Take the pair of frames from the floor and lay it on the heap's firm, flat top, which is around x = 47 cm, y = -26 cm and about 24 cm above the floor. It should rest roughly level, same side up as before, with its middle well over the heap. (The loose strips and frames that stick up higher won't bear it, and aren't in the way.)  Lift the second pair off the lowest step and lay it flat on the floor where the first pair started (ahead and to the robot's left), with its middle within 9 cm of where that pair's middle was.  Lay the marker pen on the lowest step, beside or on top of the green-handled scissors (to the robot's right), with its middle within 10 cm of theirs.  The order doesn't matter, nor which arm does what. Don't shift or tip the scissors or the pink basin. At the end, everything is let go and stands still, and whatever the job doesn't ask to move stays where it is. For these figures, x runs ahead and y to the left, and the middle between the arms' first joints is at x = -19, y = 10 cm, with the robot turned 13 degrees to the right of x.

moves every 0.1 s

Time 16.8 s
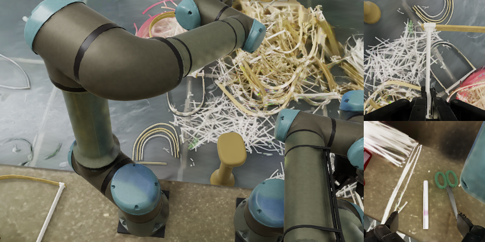C560 R613737323514588454404500471088 L531724445500600500425500566007

L572494526500527500493
L571498526500527500493
L572499526500527500493
L572500526500526500493
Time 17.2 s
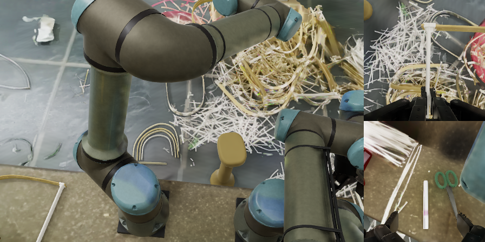C560 R613737323514588454404500471088 L558723453500600500451500587007

L572499526500526500493
L568504525500525500493
L564509523500524500493
L548520517500518500493
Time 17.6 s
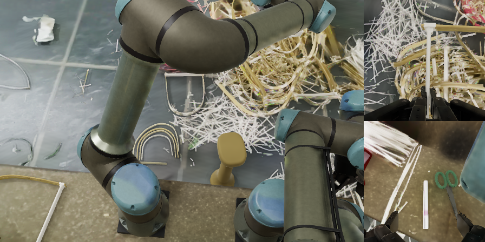C560 R613737323514588454404500471088 L582725461500600500480500598007

L535527512500513500493
L516528506500506500493
L509523503500503500493
L502517501
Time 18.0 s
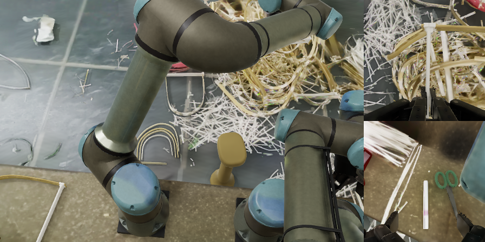C560 R613737323514588454404500471088 L589734463500600500488500599007

L501516500
L500509500
L500505499
hold
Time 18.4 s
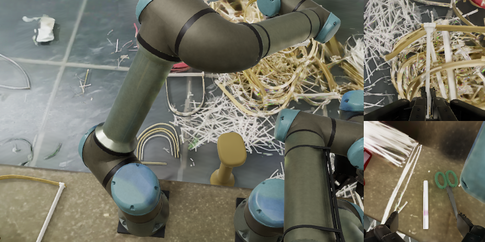C560 R613737323514588454404500471088 L589737463500600500488500599007

hold
hold
hold
L500499500500500500537
L500497500500500500537
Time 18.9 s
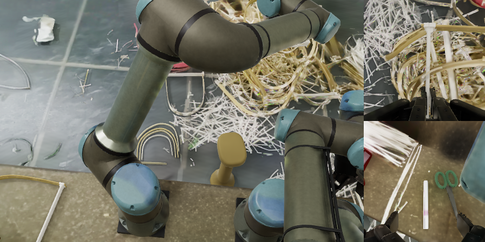C560 R613737323514588454404500471088 L589737463500600500488500599012

L500493500500500500537
L501489501500500500525
L501475501500500500512
L500464500
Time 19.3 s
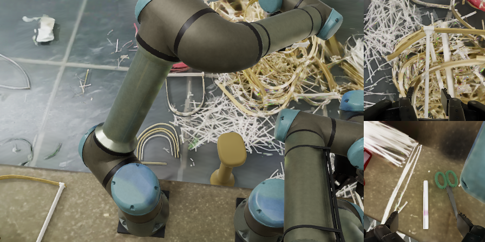C560 R613737323514588454404500471088 L589732463499600500488500599044

L484458489500497501500
L469460479500494503500
L449477466499490505500
L441492462499488506500
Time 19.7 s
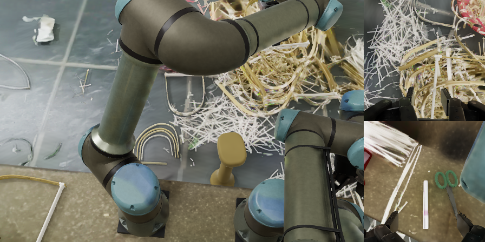C560 R613737323514588454404500471088 L576720455495600499480500598044

L435505457498486506500
L436504458498486506500
L435504458498487506500
L435503458498487506500
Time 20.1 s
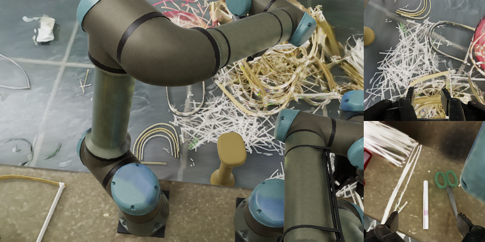C560 R613737323514588454404500471088 L553722441488599495464500593044

L435503457498487505500
L436504457497487505500
L436504457497487505500
L436505456496487506500
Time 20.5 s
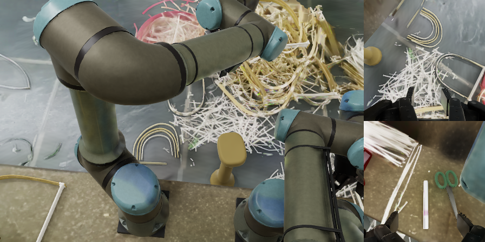C560 R613737323514588454404500471088 L529724426482598489449500586044

L436505455496487505500
L437505455496487505500
L438504454497487504500
L438505454496487505500
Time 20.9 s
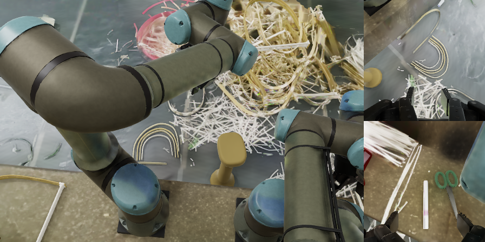C560 R613737323514588454404500471088 L505726410478596482436500577044

L439505453496488504500
L439506453495488504500
L439506452496488504500
L440506452495488504500
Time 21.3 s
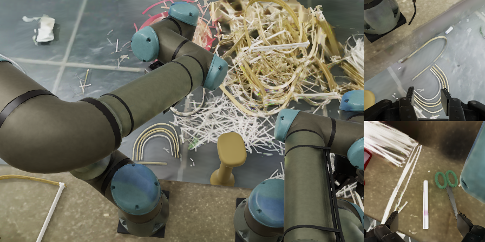C560 R613737323514588454404500471088 L482728394476593473425500566044

L440506451496488504500
L441506451495488503500
L441507450496488503500
L441507450495488503500
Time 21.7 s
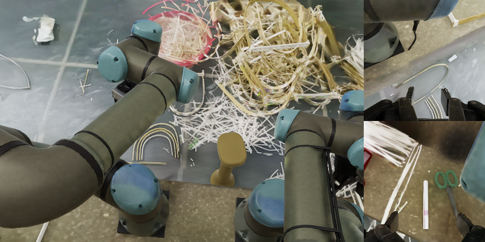C560 R613737323514588454404500471088 L460731377477591464416500554044

L442508450495489503500
L442508450495489503500
L443509449495489502500
L442510449495489502500
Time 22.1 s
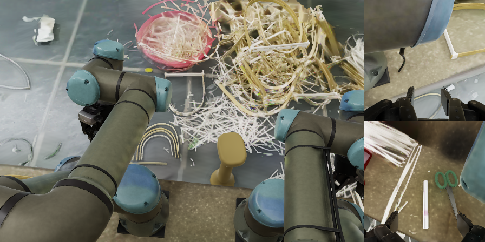C560 R613737323514588454404500471088 L438734359480587456409500542044

L443513449495489502500
L443515450495489502500
L448520453495489502500
L452523457495490501500
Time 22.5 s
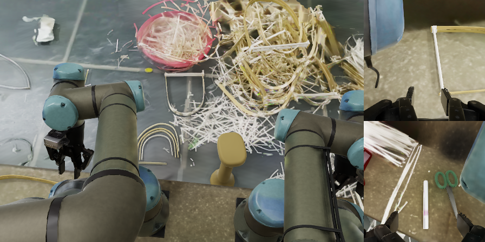C560 R613737323514588454404500471088 L418740343484584448404500529044

L468523470496494501500
L480520481498496500500
L493512493
L496505497
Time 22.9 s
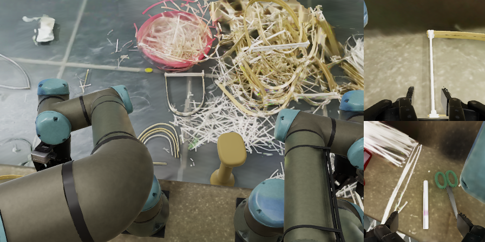C560 R613737323514588454404500471088 L411746336486583445403500524044

hold
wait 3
L496504497499500500500
L493508493
L490518486498500500500
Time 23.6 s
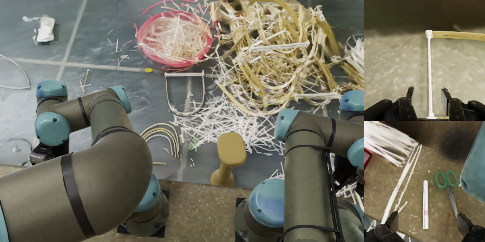C560 R613737323514588454404500471088 L409748335486582445403500524044

L489523482497499501500
L491524482
L494519486
L498514490
